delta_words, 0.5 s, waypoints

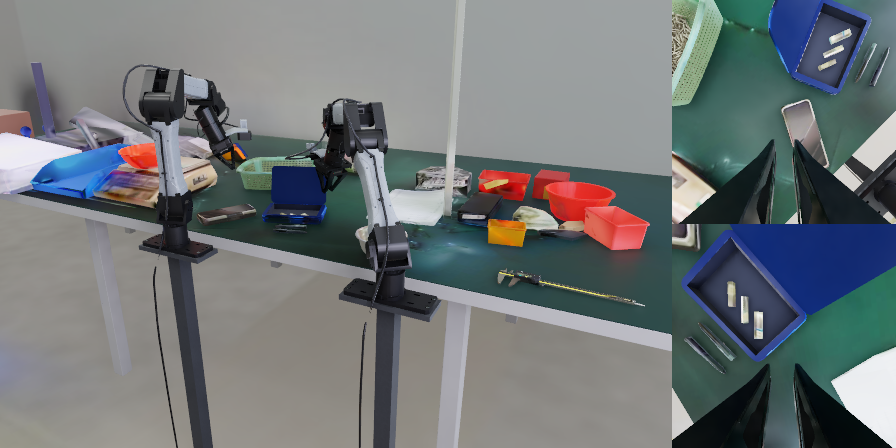R -29 452 1502, -21 95 23, 76 1 65, 26. L -332 398 1583, 36 93 11, 25 2 -97, 21. Camera 559, 0 36 93, 100 1 0

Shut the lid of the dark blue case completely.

R right 58 up 28 near 20 tipaway 1 ccw 5 tipleft 2 open 1 L right 60 up 2 away 30 tipaway 3 cw 8 close 7
